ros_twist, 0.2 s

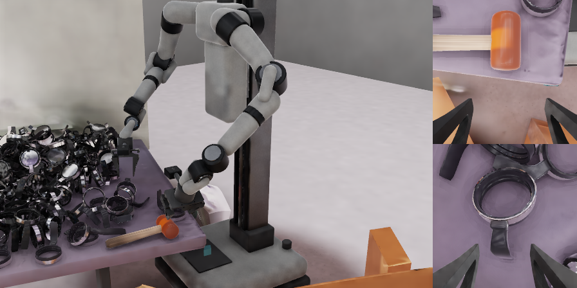R 382 -127 76, 14 29 -95, 91 -42 1, 51. L 382 317 112, -2 -50 -87, -100 3 1, 69. Base. Camera 969 1543 827, -47 -81 -34, -86 50 0

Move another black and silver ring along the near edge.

right_twist: {linear: {x: 0.009, y: -0.003, z: -0.033}, angular: {x: -0.02, y: -0.02, z: 0.01}}
right_gripper: {position: 0.050}
left_twist: {linear: {x: -0.013, y: 0.097, z: 0.093}, angular: {x: 0.01, y: 0.02, z: -0.01}}
left_gripper: {position: 0.070}
cmd_vel: {linear: {x: 0.000, y: 0.000}, angular: {z: 0.00}}
